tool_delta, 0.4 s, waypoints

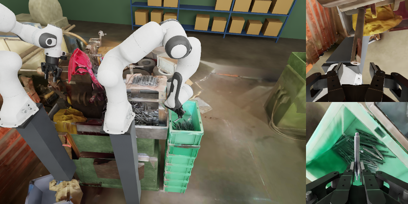R 206 932 918, 25 97 -4, -62 19 76, 9. L -668 637 969, -29 91 -29, 94 21 -27, 50. Camera 1117, 0 65 76, 100 -1 0

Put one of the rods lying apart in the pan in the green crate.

R496501529502501500492 L500500500500500500500
